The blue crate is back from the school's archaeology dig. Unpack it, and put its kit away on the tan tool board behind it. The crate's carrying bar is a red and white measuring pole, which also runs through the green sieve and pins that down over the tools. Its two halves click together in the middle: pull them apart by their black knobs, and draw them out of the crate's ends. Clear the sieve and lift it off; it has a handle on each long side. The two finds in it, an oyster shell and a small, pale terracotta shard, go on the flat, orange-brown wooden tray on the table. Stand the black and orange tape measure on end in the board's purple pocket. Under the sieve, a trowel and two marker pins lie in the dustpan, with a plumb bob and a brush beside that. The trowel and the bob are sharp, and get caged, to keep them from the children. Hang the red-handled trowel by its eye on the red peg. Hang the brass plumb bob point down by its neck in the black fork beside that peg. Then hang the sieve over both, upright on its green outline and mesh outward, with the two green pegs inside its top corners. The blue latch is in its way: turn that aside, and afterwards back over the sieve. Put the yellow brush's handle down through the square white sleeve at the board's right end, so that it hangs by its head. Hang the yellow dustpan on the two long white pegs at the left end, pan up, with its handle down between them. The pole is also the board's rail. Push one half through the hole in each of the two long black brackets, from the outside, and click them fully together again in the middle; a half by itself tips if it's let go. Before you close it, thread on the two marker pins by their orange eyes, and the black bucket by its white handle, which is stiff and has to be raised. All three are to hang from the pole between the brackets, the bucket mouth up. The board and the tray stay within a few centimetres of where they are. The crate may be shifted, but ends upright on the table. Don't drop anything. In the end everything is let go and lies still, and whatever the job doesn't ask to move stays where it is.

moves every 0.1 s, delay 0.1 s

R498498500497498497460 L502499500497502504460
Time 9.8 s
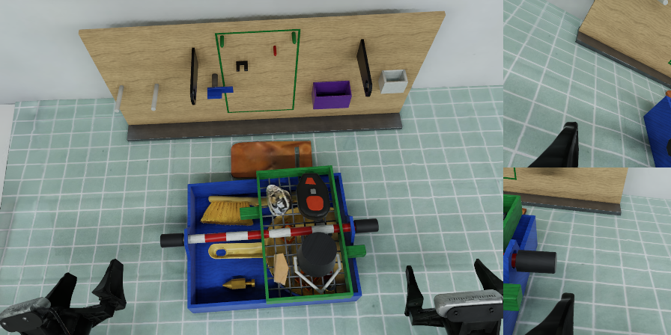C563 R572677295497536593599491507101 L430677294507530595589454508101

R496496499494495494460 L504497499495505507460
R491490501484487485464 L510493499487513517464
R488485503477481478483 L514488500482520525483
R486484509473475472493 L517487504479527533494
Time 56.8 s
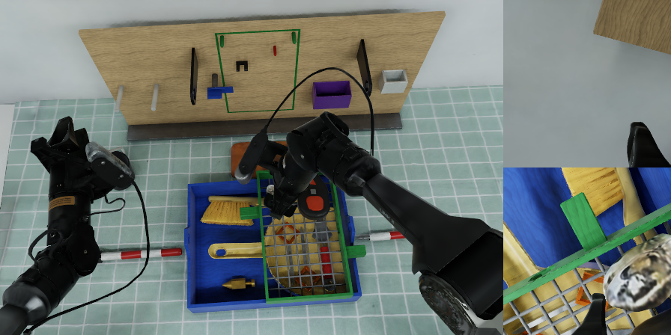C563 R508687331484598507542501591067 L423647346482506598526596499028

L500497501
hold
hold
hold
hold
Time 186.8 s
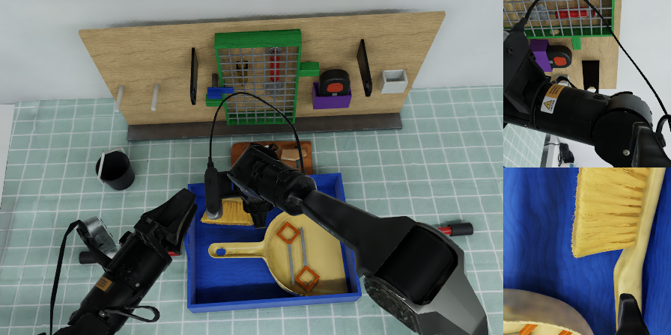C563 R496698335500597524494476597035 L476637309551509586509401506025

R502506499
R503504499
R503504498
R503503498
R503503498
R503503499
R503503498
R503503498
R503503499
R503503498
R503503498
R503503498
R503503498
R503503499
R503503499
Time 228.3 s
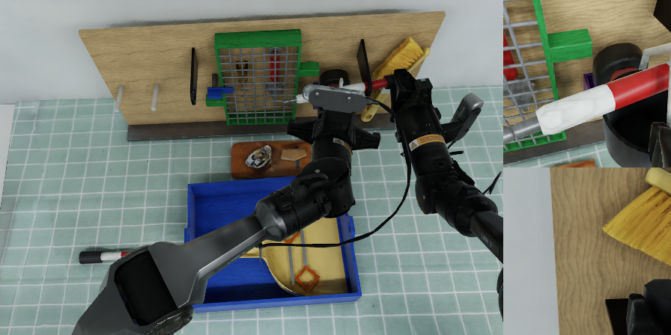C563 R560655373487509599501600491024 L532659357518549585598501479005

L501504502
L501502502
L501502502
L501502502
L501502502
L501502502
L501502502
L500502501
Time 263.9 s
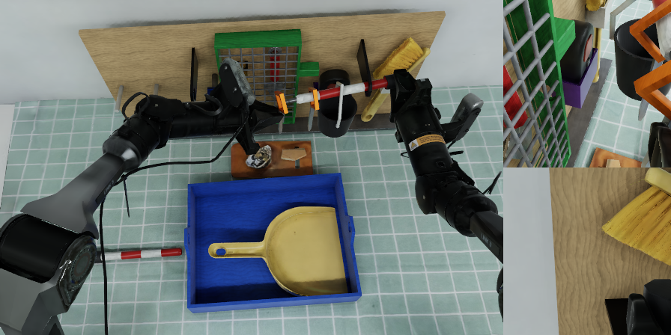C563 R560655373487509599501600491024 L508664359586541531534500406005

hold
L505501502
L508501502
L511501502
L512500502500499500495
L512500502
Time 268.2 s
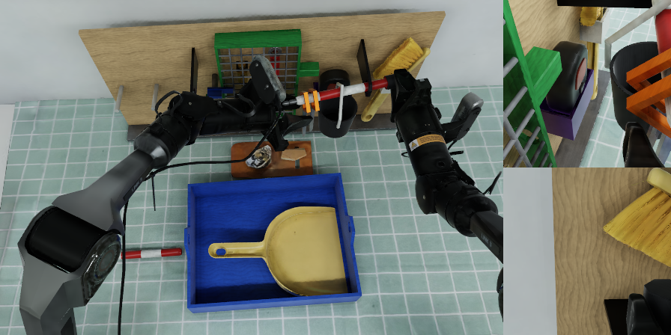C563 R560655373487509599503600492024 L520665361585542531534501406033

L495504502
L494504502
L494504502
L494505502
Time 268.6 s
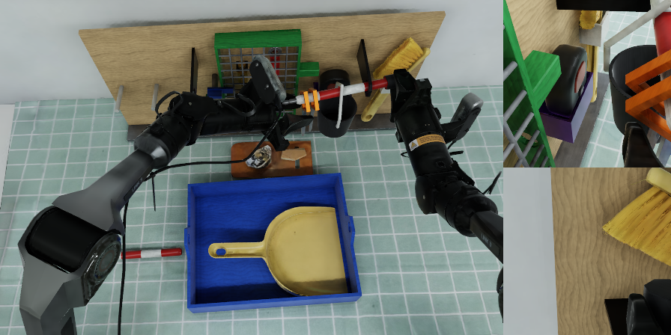C563 R560655373487509599502600492024 L520665361586541531534502406033

L482505493
L469506484
L465506465499499501500
L466504452
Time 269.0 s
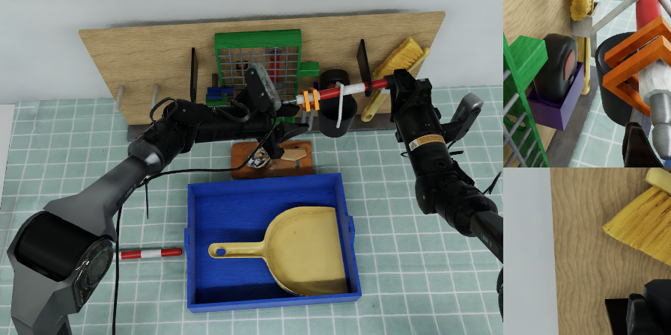C563 R560655373487509599501600492024 L517666356586542531533501406033

R499500500500501500490 L481507441497505503522
R497500499500503500490 L496511435495511506522
R497500498500504500490 L508519432491517512512
R498500498500505500490 L513527428488522517500
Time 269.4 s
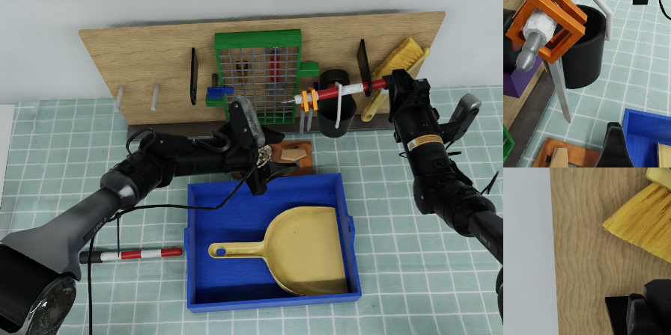C563 R559655373487509599501600492024 L511666341586544527530501404054

R499500497500506500490 L507533430486523523500
R499500497500506500490 L499536435487521526500
R498500497500506500490 L488534445490517530500
R498500497500506500490 L481534453493514532500
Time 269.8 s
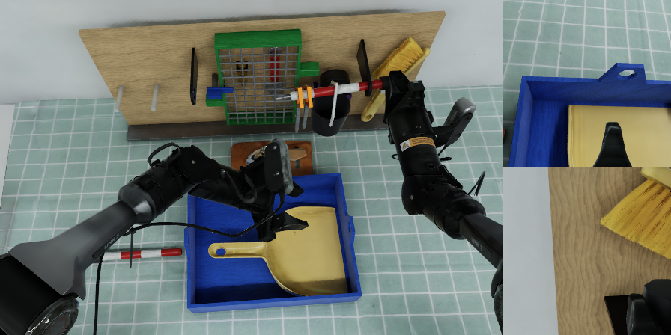C563 R558655372493509599500600491024 L516674315576565496502491400055

R496500497500505499490 L473532464497510535500
R495500497500505499490 L467530473500507536500
R493499497500504498490 L462525486505502536500
R496499498501505499490 L459521495508499536500
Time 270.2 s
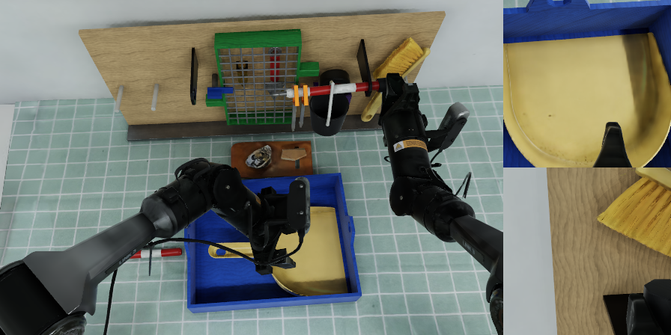C563 R556656371498509600499600491024 L510682302546587485492487401055

R497499498501505499490 L459513507514495535500
R497499499500505499490 L460506515518493534500
R499499500500504499490 L465503521520491528500
R500499500500503499490 L469501524521490524500
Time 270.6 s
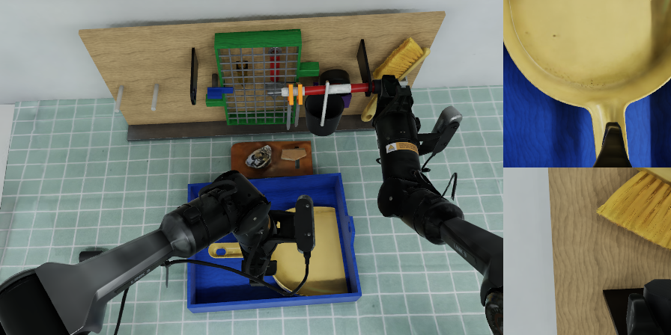C563 R554656370503509600499600491024 L499685302512599501497501400055

L477513519514493515500
R502499501 L484523513507496509500
R502499501 L489523508502498505500
L492517505500498503500
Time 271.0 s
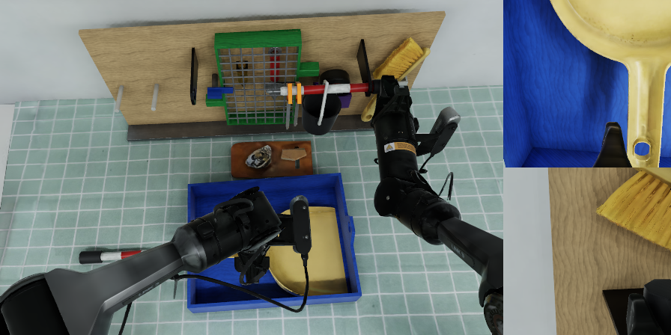C563 R554656370504510599499600490024 L494686306497599515501515401055

L493511504
L493508504
L493508504
L493508504
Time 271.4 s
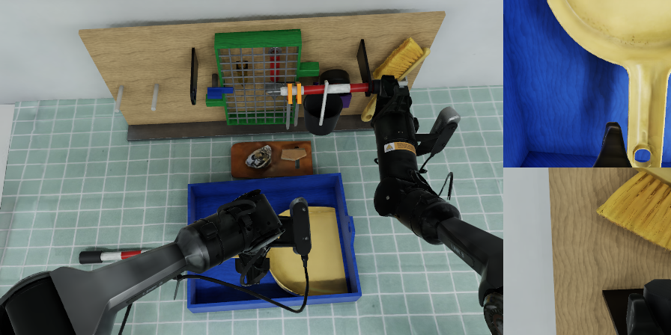C563 R554656370504510599500600490024 L494688306496599515502515401055

L493508504
L493508504
L493507503
L495505502
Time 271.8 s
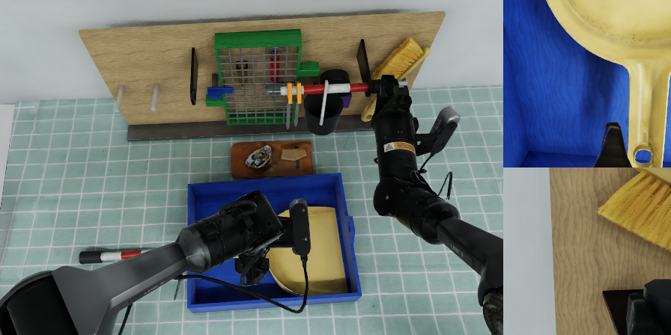C563 R554656370504509599500600491024 L493689306495599515502515401055

L497502502
L498501502
L498501501
L499501501
hold
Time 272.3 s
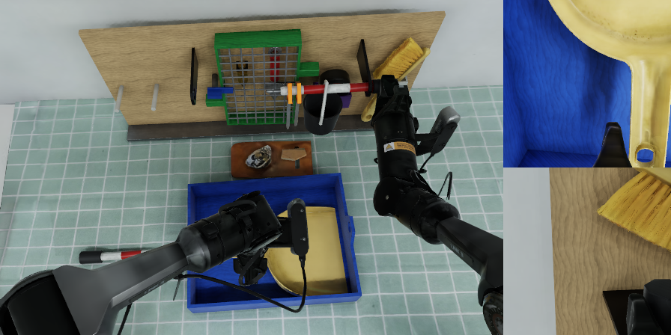C563 R554656370504509599500600491024 L493689306495599515502515401055

hold
L499501501
L499501501
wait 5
L499509501499500502500
L498517501498500504500
L498524502497500505500
L498526502497499506500
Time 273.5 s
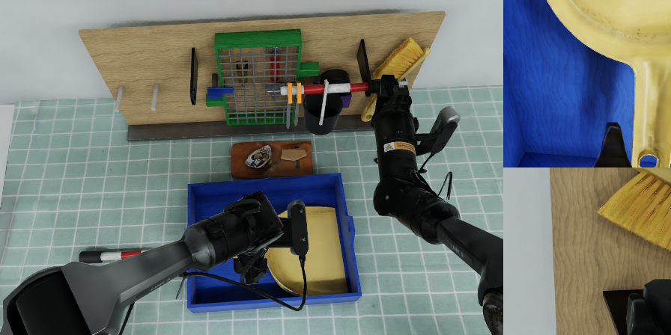C563 R554655370505509599500600491024 L492693307492599514502514401055

L498523502497499505500
L498520502498499505500
L500515502498500503500
L501511502499500502500
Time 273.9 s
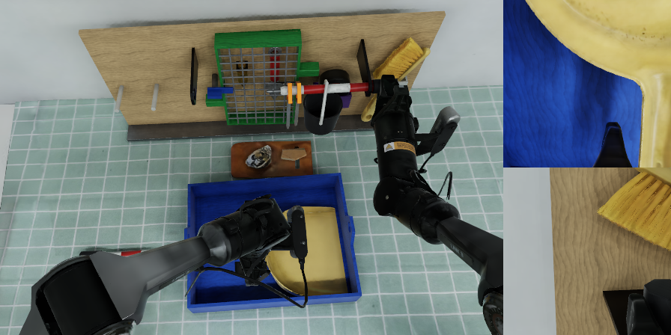C563 R554655370505509599500600491024 L491700307486598510502511401055

L502505502
L502501502
L502499502
L502498502
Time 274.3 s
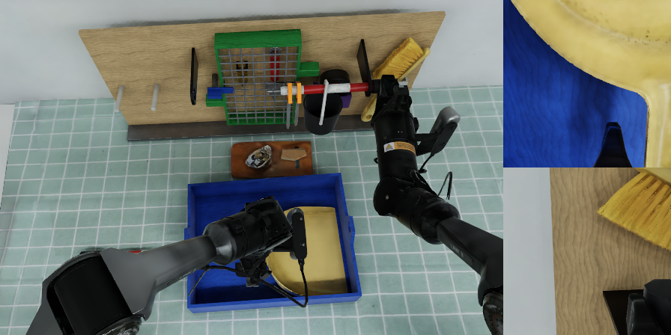C563 R554655370505509599500600491024 L491704307483598509502509400055

L502498501
L502498501
L502498501
L502498501
L502498501
L502498501
L502498501
L501499501
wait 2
L501499500500500500460
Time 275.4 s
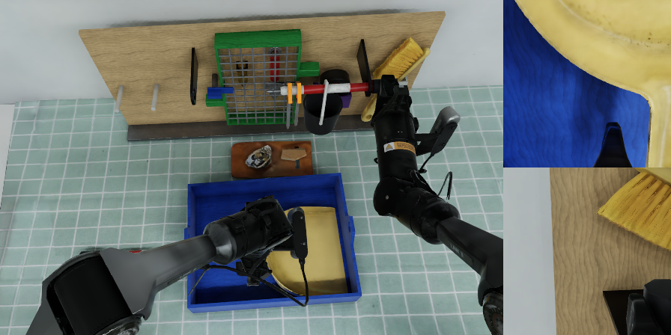C563 R554655370505509599500600491024 L491704308484598509502510400055

L501499500500500500460
L500499500500500500460
L500500500500500500473
L500500500500500500473
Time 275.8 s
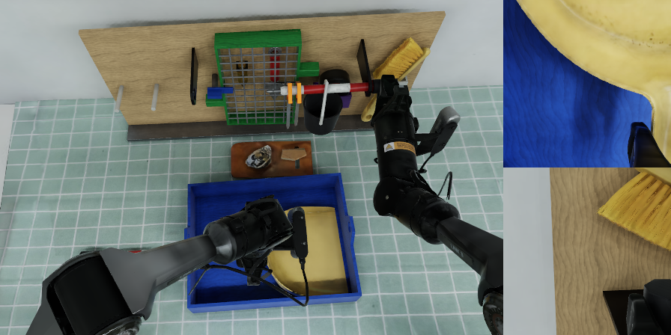C563 R554655370505509599500600491024 L491703308484598509502510401027

L500500500500500500473
L497490503500500498490
L493481506500500495490
L492468510500501489490
L494458512501501484490
L494451514503501477490
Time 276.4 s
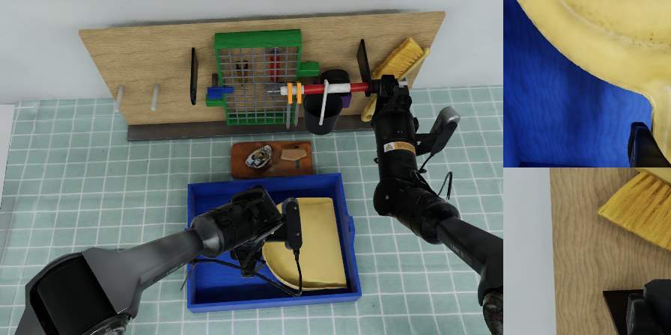C563 R554655370505509599500600491024 L489698311489599510503511401027

L492448515506500472490
L482447517515497467490
L472447518523493463490
L472451517526486462490
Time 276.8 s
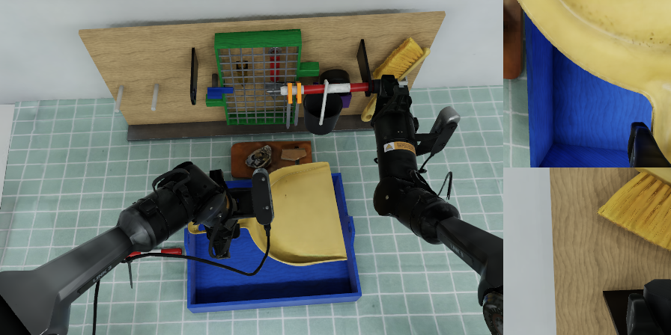C563 R554655370505509599500600491024 L483683316518596520511518402027

L476454516526479463490
L479459517522472463490
L478461518519468463490
L475466521515464463490
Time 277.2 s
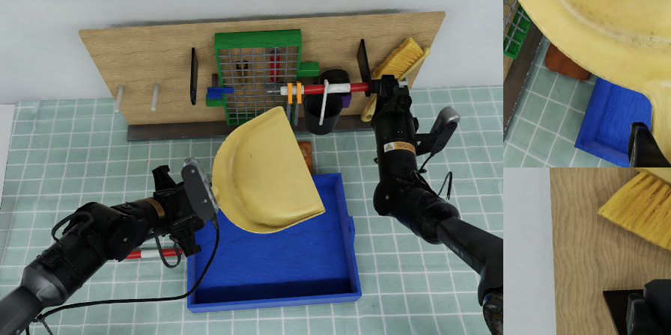C563 R554655370505509599500600491024 L474671321543575550542533415027

L471469524512462462490
L466475526510461462490
L461479527509460462490
L453488533510458465490
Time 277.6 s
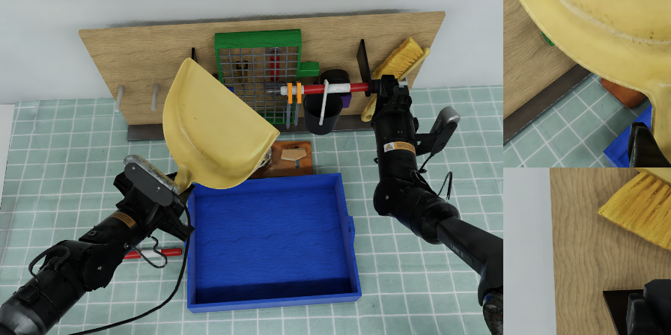C563 R554655370505509599500600491024 L467665327542554573577521440027

L446495537511456468490
L443507542513459478490
L443517542514462487490
L454527542516471501490
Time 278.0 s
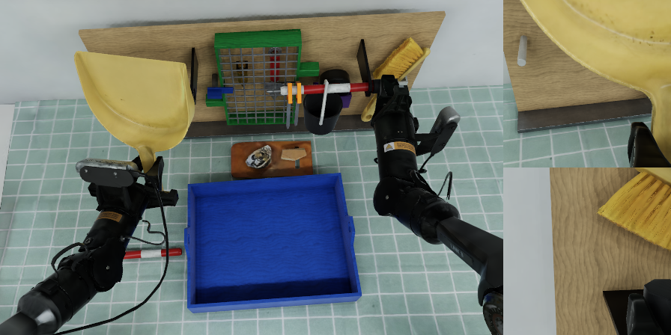C563 R554655370505509599500600491024 L452665338518535592598494483027

L465533541517478510490
L478525536514487511490
L489511532511493508490
L496497522508498503490
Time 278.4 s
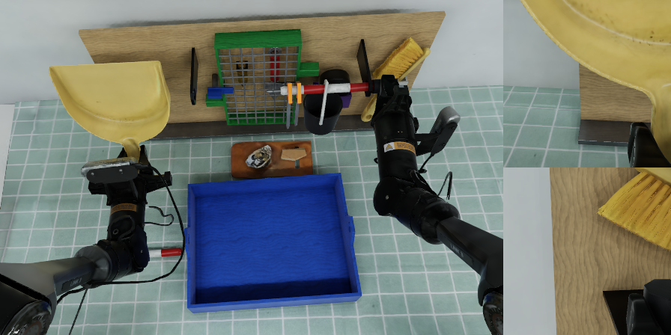C563 R554655370505509599500600491024 L439679353489522597599503511027

L499492512506499501490
L499491505505500500490
L500491503504500500490
L500492502504500500490
